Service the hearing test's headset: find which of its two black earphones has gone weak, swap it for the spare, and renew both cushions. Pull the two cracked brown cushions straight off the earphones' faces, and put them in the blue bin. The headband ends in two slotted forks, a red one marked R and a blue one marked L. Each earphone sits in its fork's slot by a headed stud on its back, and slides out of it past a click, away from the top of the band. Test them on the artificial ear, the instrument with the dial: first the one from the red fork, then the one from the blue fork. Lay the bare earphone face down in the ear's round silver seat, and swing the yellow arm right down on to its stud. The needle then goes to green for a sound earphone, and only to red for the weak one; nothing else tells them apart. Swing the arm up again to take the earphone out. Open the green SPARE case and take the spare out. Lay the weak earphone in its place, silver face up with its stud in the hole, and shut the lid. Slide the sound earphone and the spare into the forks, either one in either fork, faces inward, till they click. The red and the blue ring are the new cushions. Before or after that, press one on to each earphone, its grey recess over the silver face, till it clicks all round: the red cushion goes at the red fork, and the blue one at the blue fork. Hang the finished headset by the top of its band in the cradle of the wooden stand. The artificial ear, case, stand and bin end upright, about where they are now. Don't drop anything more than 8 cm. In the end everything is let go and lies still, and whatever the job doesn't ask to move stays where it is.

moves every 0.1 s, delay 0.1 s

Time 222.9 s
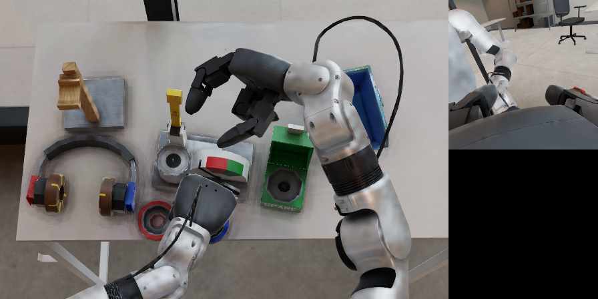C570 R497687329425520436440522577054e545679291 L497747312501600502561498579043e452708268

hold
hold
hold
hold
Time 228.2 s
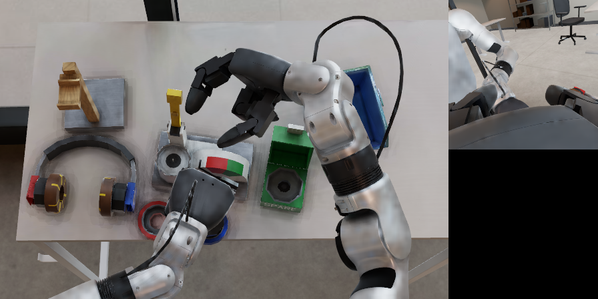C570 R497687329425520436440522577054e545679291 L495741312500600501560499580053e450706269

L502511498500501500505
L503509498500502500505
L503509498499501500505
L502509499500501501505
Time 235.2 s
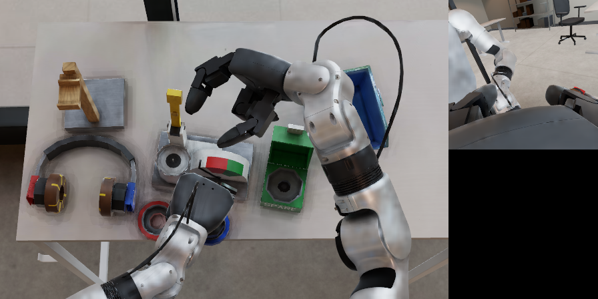C570 R497687329425520436440522577055e545679291 L496748313500600500561500579047e452708268

L499498501501500500507
L499498501501500500506
L499498501501500500505
L499499501500499500505
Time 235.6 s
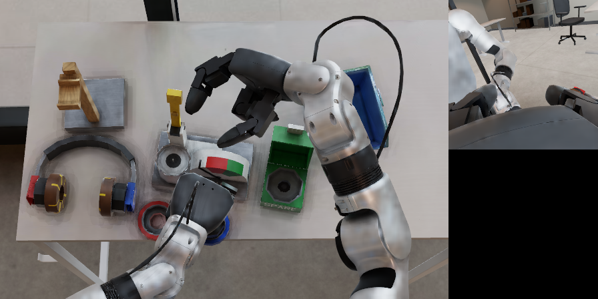C570 R497687329425520436440522577055e545679291 L496748313500600501562499579049e452708268

L499500500500499500505
L500500500500499500505
L500491500500500500505
L500482500500500500505
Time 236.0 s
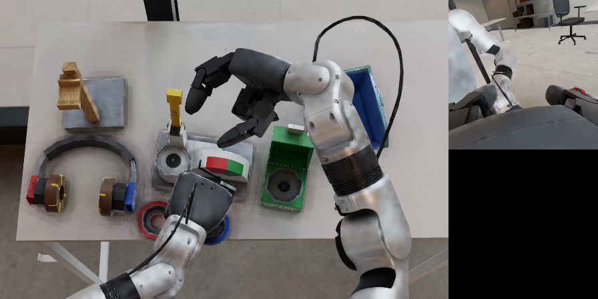C570 R497687329425520436440522577055e545679291 L495747313500600501561500579049e451707268

L490471504499495500505
L478466509498490501505
L469469512496486501506
L468474512496485501506
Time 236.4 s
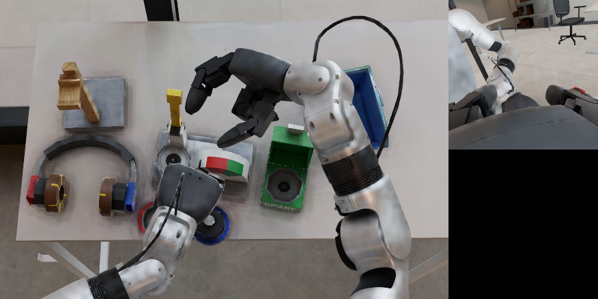C570 R497687329425520436440522577055e545679291 L488737315497600498553503585050e447704270

L470479510495486500505
L468486511495485501510
L465492513495484501510
L469496512496486501509
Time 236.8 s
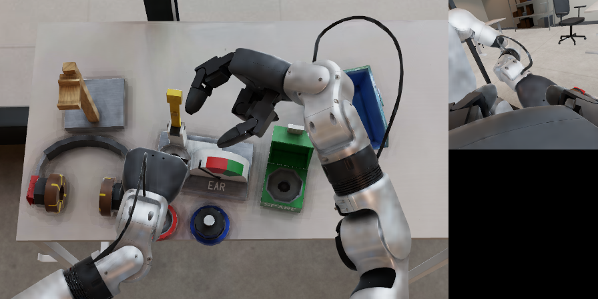C570 R497687329425520436440522577055e545679291 L477732318497600491538509592053e442701270

L468505512496486501518
L469510512496486501517
L470512511496487501514
L475511508497489501510
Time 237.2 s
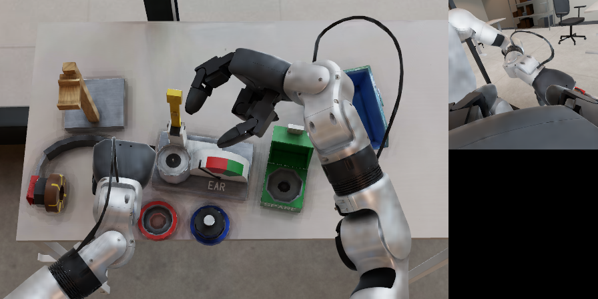C570 R497687329425520436440522577055e545679291 L467735321497599486523514596064e441700270

L480510506498492501516
L483508506498493501514
L486507505498494501512
L488506504498495500509
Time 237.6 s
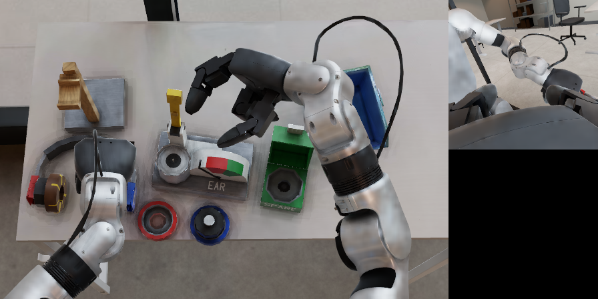C570 R497687329425520436440522577055e545679291 L461738322497598483515518597072e441700270

L490504505499496500507
L491504504499496500506
L491504504500496500505
L492503505500496500505
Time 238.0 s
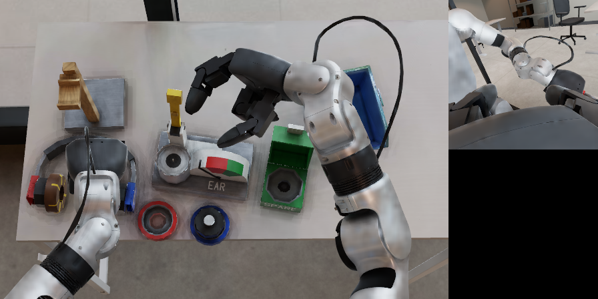C570 R497687329425520436440522577055e545679291 L458740323497598481511519598075e441700270

L493502504500497500505
L495501502499498500505
L497499503500499500505
L498499503
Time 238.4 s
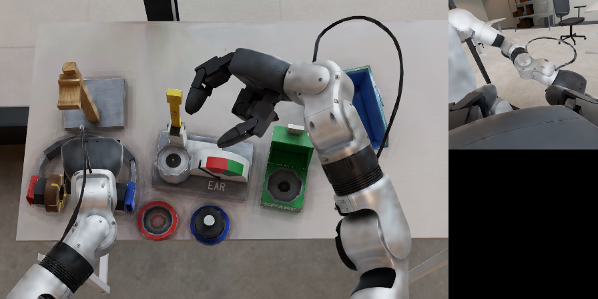C570 R497687329425520436440522577055e545679291 L457741323497598481509520598075e441700270

L498498503
L499498502
L499498502
L498499502
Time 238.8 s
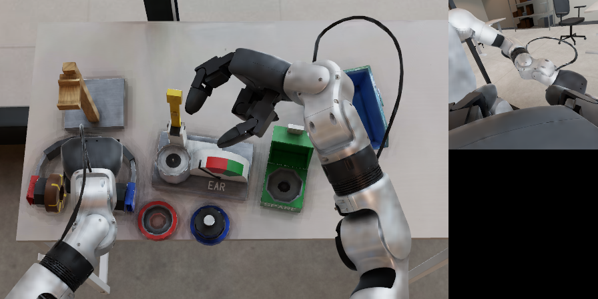C570 R497687329425520436440522577055e545679291 L457741324498598481509519598075e442700270

L498499501
hold
hold
hold
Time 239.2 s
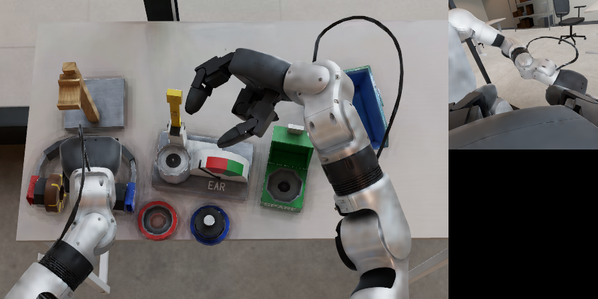C570 R497687329425520436440522577055e545679291 L456741324498598481508520598075e442700270

hold
L500503500
L500507499
L500512498500500501500
L500515496500500502500
L500516495
